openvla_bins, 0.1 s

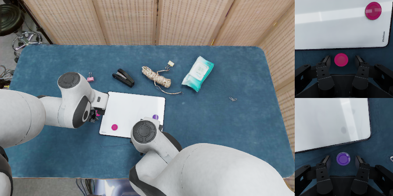R -4 222 798, 1 39 92, 95 27 -13, 51. L -244 71 858, 1 39 92, -14 91 -39, 51. Camera 894, 0 -37 -93

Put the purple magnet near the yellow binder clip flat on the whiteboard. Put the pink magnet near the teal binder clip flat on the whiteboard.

128 128 128 129 127 128 152 128 128 128 128 128 128 152
